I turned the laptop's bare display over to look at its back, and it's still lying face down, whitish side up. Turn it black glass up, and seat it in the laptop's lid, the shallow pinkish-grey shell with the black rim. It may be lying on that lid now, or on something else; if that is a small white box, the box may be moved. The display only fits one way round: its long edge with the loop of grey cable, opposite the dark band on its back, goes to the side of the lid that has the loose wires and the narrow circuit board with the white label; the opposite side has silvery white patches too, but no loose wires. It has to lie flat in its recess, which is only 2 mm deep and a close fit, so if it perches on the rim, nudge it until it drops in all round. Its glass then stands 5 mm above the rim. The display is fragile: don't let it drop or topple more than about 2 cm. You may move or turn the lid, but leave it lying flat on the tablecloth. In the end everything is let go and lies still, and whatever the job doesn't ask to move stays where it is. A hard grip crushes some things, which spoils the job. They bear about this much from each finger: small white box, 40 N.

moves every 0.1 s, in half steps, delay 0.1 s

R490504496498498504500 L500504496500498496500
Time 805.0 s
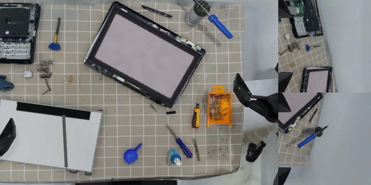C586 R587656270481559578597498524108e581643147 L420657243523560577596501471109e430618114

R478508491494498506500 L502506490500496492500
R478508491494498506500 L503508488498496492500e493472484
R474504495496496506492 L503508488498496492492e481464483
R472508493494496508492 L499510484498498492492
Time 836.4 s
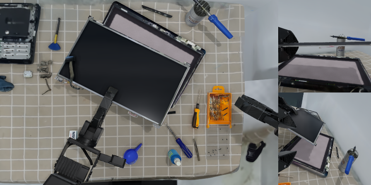C586 R581665246428547551559580510051e615610139 L494682254543522587494598479007e425634131

L519510519506504506494e495520530
L515504515506504504494
L515504515
L515508517
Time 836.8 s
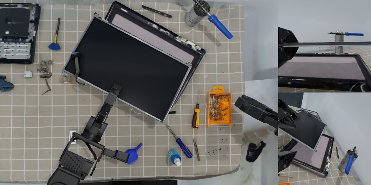C586 R581665246428547551559580510051e615610139 L497685257545523587490597480007e425637135

L521510517
L521508519
L521508519e505518528
L521508519e500518532
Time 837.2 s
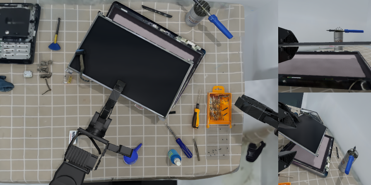C586 R581665246428547551559580510051e615610139 L500689260544523587489597480007e428640138

L519504515
L517504515
L517506519
L517506519
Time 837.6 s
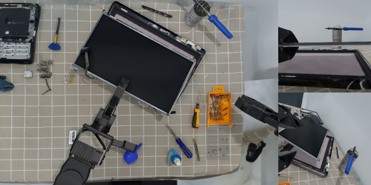C586 R581665246428547551559580510051e615610139 L503693262545523586489597480007e429643143

L517502517e501512528
L515502515e495512528
L515500513
L513498511
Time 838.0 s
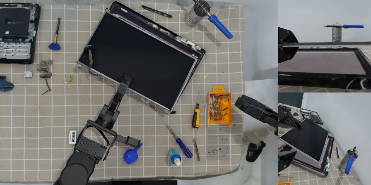C586 R581665246428547551559580510051e615610139 L505696264545523586489597480007e430645147

L510496510
L508496510
L510496510e493506522
L511496511e491508526
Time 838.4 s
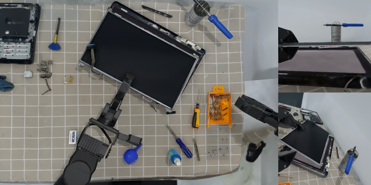C586 R581665246428547551559580510051e615610139 L506698265544523587489597479007e431646149

L511494511
L510494508
L508496510
L510494510
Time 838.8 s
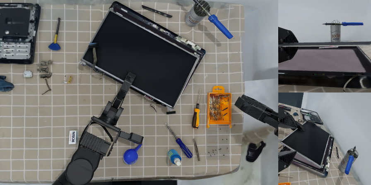C586 R581665246428547551559580510051e615610139 L508699267545523586489597480007e430647152

L510494508
L510494508e495506520
L508494508e493504522
L510492508
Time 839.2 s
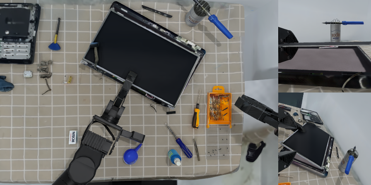C586 R581665246428547551559580510051e615610139 L509700267544523587489597479007e430648154

L510494508
L510496510
L508494508
L506490506e495502514
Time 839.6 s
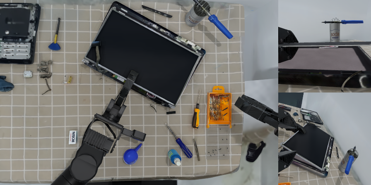C586 R581665246428547551559580510051e615610139 L510701268545523586489597480007e430648156

L504490504e493502512
L504490504
L504490504
L502490504
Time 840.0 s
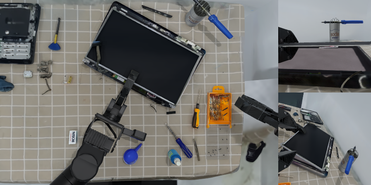C586 R581665246428547551559580510051e615610139 L510701269545523587489597480007e430648157

L502492504
L502494502
hold
hold
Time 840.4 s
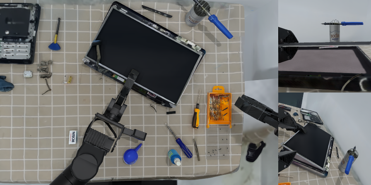C586 R581665246428547551559580510051e615610139 L510700269545521587490598481007e430649158

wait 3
L500504500
L500508502
L500510500500502500494
L500510498
L500512498
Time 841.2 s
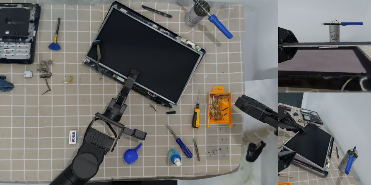C586 R581665246428547551559580510051e615610139 L511701269545520587490598482007e430649158

L498514500e493502514
L500508500e491502514
hold
hold
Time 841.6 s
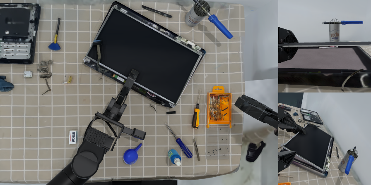C586 R581665246428547551559580510051e615610139 L511702269546520587490598482007e429649160

L498504498
L498504498
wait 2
L500502500486500507514
L500500502473500515513
L500500500469500517518
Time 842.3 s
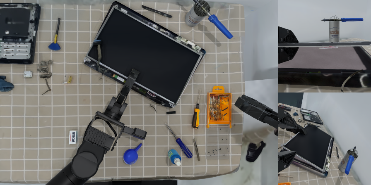C586 R581665246428547551559580510051e615610139 L511703270545528585486596475013e429649160

L504498502469500517512
L504498504469500517514
L506498506471500515510
L506500508471500515513
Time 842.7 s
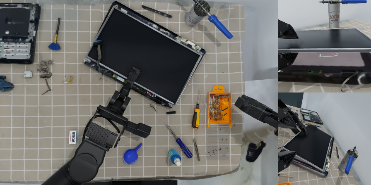C586 R581665246428547551559580510051e615610139 L511704270539553575475585453031e428649163

L506502508469500517509e510508549
L506500508469502517512e513508557
L508500508471502515508
L502498500486500507505
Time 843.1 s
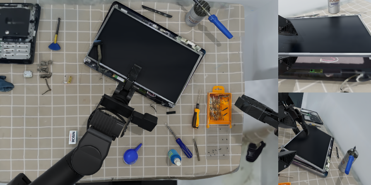C586 R581665246428547551559580510051e615610139 L511706270531573560465568435045e430651171

L496498490
L489504477e480496497
L487506473e476494497
L491504478
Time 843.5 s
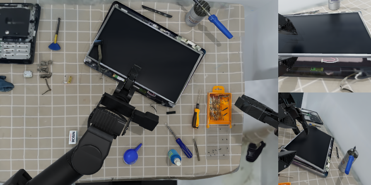C586 R581665246428547551559580510051e615610139 L510705269530576558464565433048e430651173

L491502480
L489502475
L489498473
L485494485498500502506
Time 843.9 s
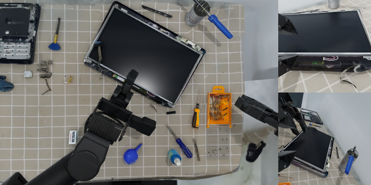C586 R581665246428547551559580510051e615610139 L508704265530575558464566434048e426650171

L478492495496500502506
L480496499
L482494499498500500513
L480492499498502500512
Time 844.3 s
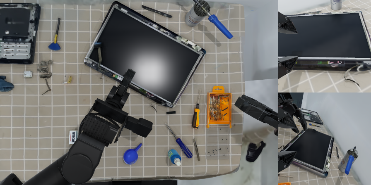C586 R581665246428547551559580510051e615610139 L505702265530576558464566433054e423649171

L474490501496502502509
L474490501
L476486505
L480490503
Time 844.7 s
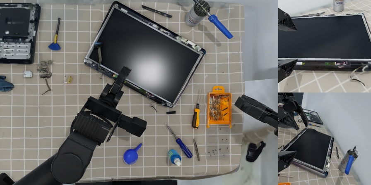C586 R581665246428547551559580510051e615610139 L501698266531576557464565433064e419647171

L482486501498500500506
L484484499498500500506
L482482499498500502505
L484482497
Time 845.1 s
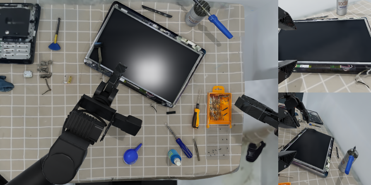C586 R581665246428547551559580510051e615610139 L498694268531576558464565433069e416646172

L484482499
L486484501
L488484499
L488480499
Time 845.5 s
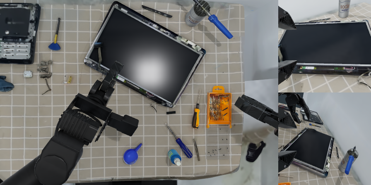C586 R581665246428547551559580510051e615610139 L495689268531576558464565433070e414645172

L490484498
L494496498
L498504496
L498506496
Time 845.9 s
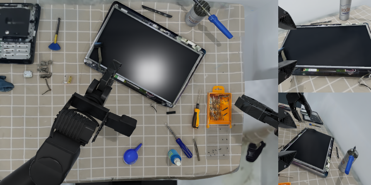C586 R581665246428547551559580510051e615610139 L494686269531576558464565433070e413645173

L498508494
L498508494
L498508494
L498506496
L498504496
L498504498
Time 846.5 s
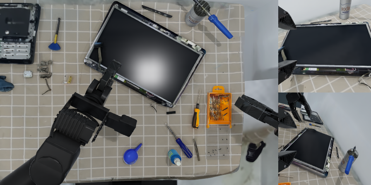C586 R581665246428547551559580510051e615610139 L494686268530576557464565433070e413645173

hold
hold
hold
hold
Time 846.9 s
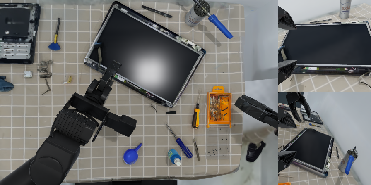C586 R581665246428547551559580510051e615610139 L494687268530576557464564433070e413645173

hold
hold
hold
hold
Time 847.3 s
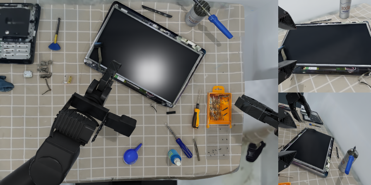C586 R581665246428547551559580510051e615610139 L494687268530577557464564433070e413645173

hold
hold
hold
hold
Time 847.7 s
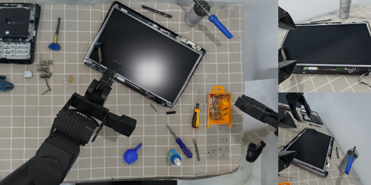C586 R581665246428547551559580510051e615610139 L494687268530576557464564433070e413645173

hold
hold
hold
hold
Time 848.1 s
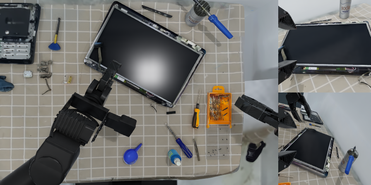C586 R581665246428547551559580510051e615610139 L494687268530576557464564433070e413645173

done
